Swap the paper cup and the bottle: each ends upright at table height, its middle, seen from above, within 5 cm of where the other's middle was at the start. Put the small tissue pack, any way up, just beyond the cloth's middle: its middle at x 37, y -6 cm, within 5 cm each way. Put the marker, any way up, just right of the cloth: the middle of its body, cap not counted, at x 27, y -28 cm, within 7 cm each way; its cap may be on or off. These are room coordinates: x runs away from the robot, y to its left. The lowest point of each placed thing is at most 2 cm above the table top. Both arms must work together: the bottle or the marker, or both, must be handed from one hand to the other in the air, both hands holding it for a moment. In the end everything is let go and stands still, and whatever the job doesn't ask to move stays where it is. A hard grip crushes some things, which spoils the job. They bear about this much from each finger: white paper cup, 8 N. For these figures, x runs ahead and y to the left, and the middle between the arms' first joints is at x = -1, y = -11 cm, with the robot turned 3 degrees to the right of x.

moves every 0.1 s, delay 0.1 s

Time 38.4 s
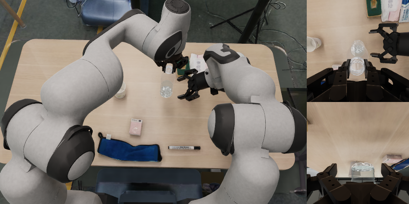C566 R532760380424565500500500400085e562638295 L519715378500600499599500488025e446629286

R519497497 L506520501
R515497498 L503516502
R514499497 L502515502
R519498497 L502520501
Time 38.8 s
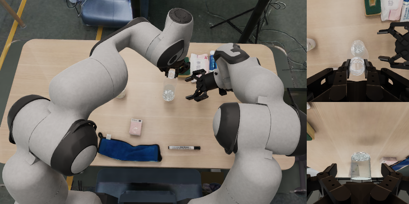C566 R541759379424565500500500400085e564637294 L522724378500600499599500488025e447631289

R513498498 L502514502
R508499498 L501508502
R506500498 L501506501
R509500498 L502510500
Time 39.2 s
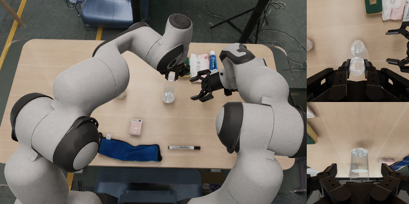C566 R545758379423564500500500400085e566637294 L522729378500600499599500488025e447632291

R509499499 L502510501
R506499499 L501507502
R506499499 L501506502
R507500498 L502507502
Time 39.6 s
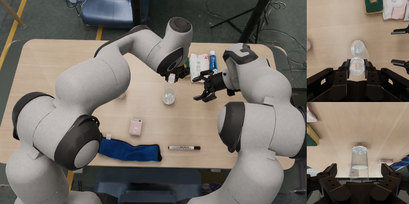C566 R549758378424565500500500400085e567637294 L523732378500600499599500488025e448633292

R508499499 L502507502
R504500499 L501504501
hold
hold
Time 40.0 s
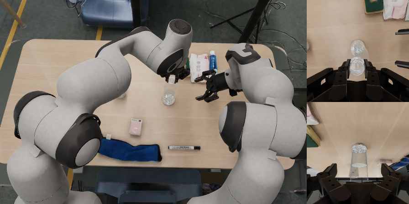C566 R551758378424564500500500400085e567638294 L523734378500600499599500488025e448633293

hold
hold
hold
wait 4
L500500501500500500540
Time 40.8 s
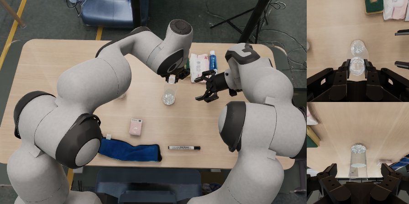C566 R551758378424565500500500400085e567638294 L523734378500600500599500488025e448633293

L500500501500500500540
L500499500500500500540
L500499500500500500540
L499489499500500500540
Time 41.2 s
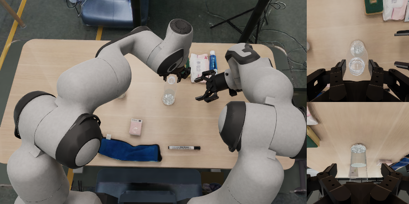C566 R551758378424565500500500400085e567638294 L523734379500600500599500488049e448633293

L499479499500500500531
L499464498499500500522
L500457498499500500512
L500466499
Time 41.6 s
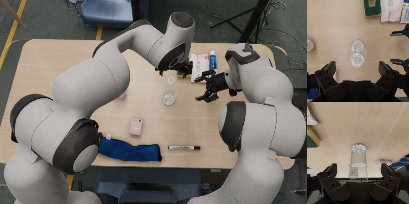C566 R551758378424565500500500400085e567638294 L523723379500600501599501489083e448631289

L500478499
L500495499
hold
L500502499
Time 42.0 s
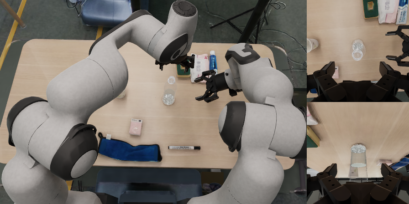C566 R551758378424565500500500400085e567638294 L523714379499600501599501489085e447630287

L500502499
hold
hold
hold
hold
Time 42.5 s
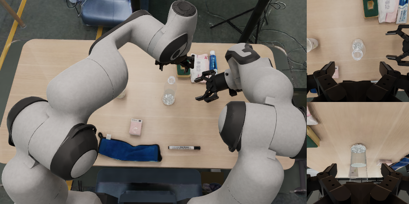C566 R551758378424565500500500400085e567638294 L523715378499600500599501489085e447630287

hold
hold
hold
hold
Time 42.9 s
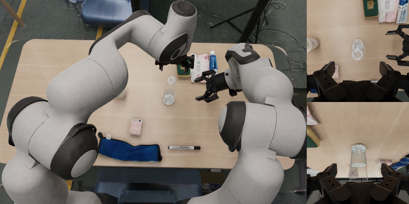C566 R551758378424565500500500400085e567638294 L523715378500600500599500488085e447630287

hold
hold
hold
hold
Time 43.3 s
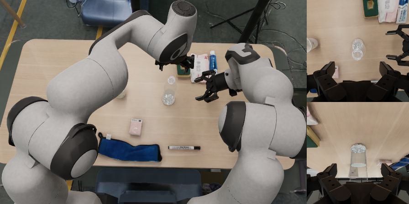C566 R551758378424565500500500400085e567638294 L523715378500600500599500488085e447630287

hold
hold
hold
hold
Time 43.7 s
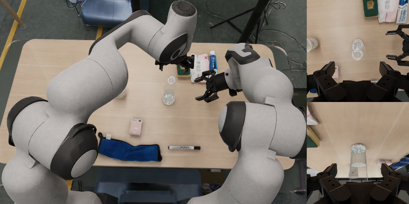C566 R551758378424565500500500400085e567638294 L523715378500600500599500488085e447630287

done
